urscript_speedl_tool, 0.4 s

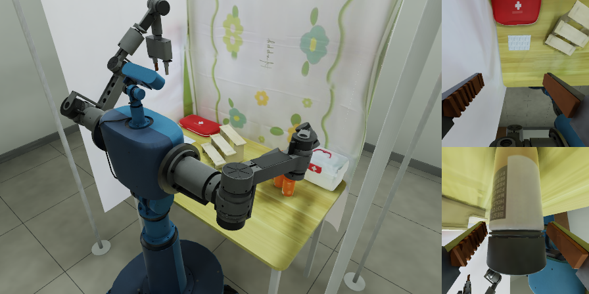R 132 852 1039, -81 58 8, -10 0 -100, 68. L -285 523 1418, 0 100 1, 75 1 -66, 68. Camera 940, 0 56 83, 100 0 0

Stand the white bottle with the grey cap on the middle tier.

speedl(in_tool([0.018, -0.001, 0.012, 0.00, 0.00, 0.00]), a=5) # right
rq_move(0) # right
speedl(in_tool([0.000, 0.000, 0.000, 0.00, 0.00, 0.00]), a=5) # left
rq_move(0) # left
